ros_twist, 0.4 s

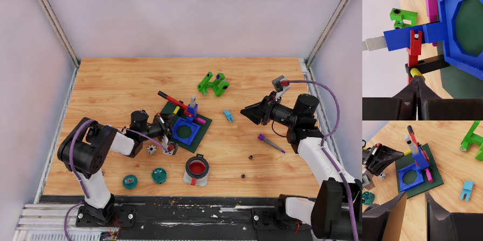R 322 -184 213, 61 78 -17, 68 -62 -40, 27. L 369 75 85, 46 -82 -33, -16 29 -94, 0. Camera -172 22 954, 52 2 -86, 1 -100 -2

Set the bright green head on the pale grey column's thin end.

right_twist: {linear: {x: 0.000, y: 0.000, z: 0.000}, angular: {x: 0.00, y: 0.00, z: 0.00}}
right_gripper: {position: 0.028}
left_twist: {linear: {x: -0.014, y: 0.001, z: -0.017}, angular: {x: 0.01, y: 0.07, z: -0.02}}
left_gripper: {position: 0.000}
